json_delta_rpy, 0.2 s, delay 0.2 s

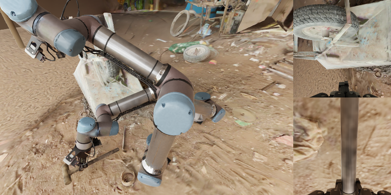R 255 629 96, 10 33 -94, -96 27 -1, 23. L 429 458 668, 68 -42 -61, -58 20 -79, 1. Camera -299 685 874, 55 -59 -59, -74 -68 -1

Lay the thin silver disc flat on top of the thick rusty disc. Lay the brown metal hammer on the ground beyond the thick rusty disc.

{"right": {"position": {"x": -0.6, "y": 2.0, "z": -13.0}, "grip": 0.00}, "left": {"position": {"x": 0.2, "y": -0.1, "z": -0.4}, "grip": 0.00}}
